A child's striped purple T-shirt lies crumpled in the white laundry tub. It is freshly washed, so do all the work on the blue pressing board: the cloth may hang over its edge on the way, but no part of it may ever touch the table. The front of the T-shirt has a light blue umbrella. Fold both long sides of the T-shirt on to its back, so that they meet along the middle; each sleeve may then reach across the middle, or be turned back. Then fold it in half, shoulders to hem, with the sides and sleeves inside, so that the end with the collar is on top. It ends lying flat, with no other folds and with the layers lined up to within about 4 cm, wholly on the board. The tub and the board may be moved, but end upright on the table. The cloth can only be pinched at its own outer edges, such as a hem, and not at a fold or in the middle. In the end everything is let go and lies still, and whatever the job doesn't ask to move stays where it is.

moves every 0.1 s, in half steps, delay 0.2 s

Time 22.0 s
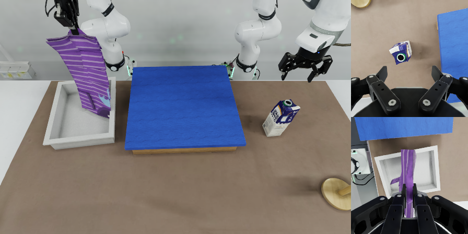C554 R420601413498600498498498400012e404584519 L608640390503600498401503515088e608585510

R578430578504496496490
R566440572504496496490
R564454576504498496490
R564464582504498494490
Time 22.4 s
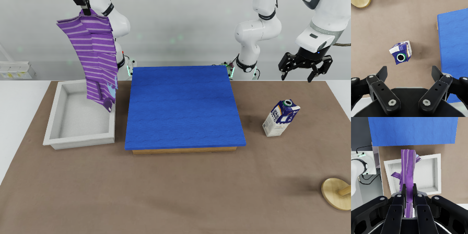C554 R431591423498600498501498400012e405584519 L608640390503600498401503515088e608585510

R562470584502498494490
R562478594
R560482602500498496490
R558488604
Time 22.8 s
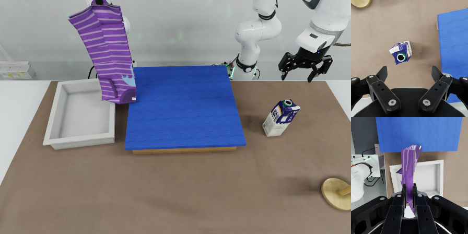C554 R441588431498600498503498400012e406584520 L608640390503600498401503515088e608585510

R556494608500498496490
R556500608
R552502608502498496490
R552504608
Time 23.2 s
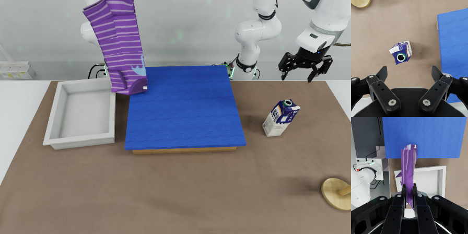C554 R451586442498600496505496400012e406584525 L608640390503600498401503515088e608585510

R550504608502498496490
R548502606
R548502606500498496490
R548504606
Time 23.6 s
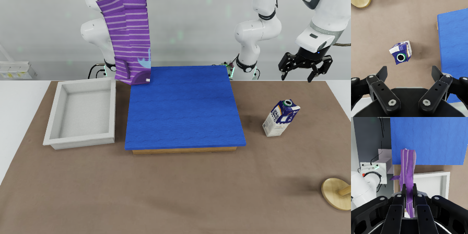C554 R460586453499600495506495400012e405585530 L608640390503600498401503515088e608585510

R548504604
R548506604500500496490
R546506602
R544506600
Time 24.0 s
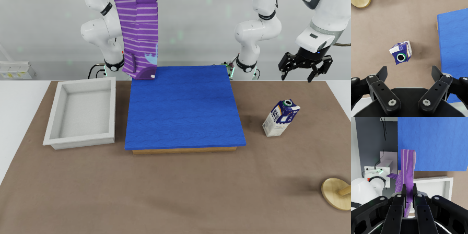C554 R469586465499600493508494400012e405586534 L608640390503600498401503515088e608585510

R544506600500502496490
R546506598
R542504592
R528502574
